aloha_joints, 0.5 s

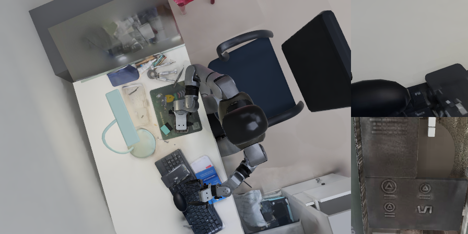R joints -26 -41 47 -31 -23 84 64, 182 -128 21, 4 14 -99, 93 -37 -1, 82. L joints 2 11 26 -25 -6 31 -38, 300 211 129, 93 -24 -27, -24 -97 4, 82. Camera 242 -58 1486, -2 -5 -100, -92 40 0
[0.037, 0.188, 0.457, -0.445, -0.101, 0.549, -0.671, 1.00, -0.461, -0.717, 0.827, -0.541, -0.406, 1.471, 1.111, 1.00]

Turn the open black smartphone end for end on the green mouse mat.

[0.037, 0.188, 0.457, -0.445, -0.101, 0.549, -0.671, 1.00, -0.447, -0.701, 0.823, -0.492, -0.405, 1.429, 1.099, 0.97]
